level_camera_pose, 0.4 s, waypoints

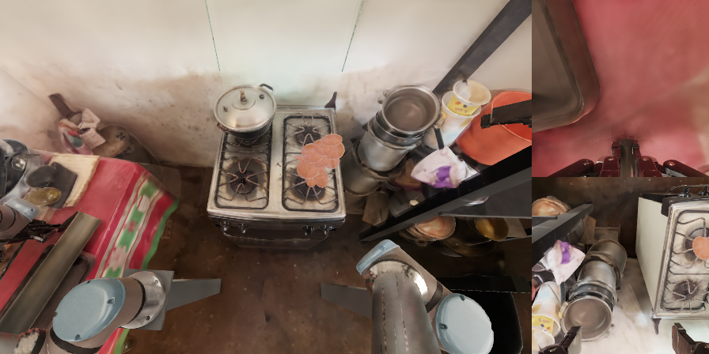R 463 338 275, 0 88 48, -100 -1 3, 87. L -854 840 178, 20 93 31, -84 0 55, 14. Camera 861, -2 90 43, 100 2 0
R616585319500588548400499503087 L287710295520593531416500555014

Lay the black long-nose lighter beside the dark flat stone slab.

L287710294520593531416500554032
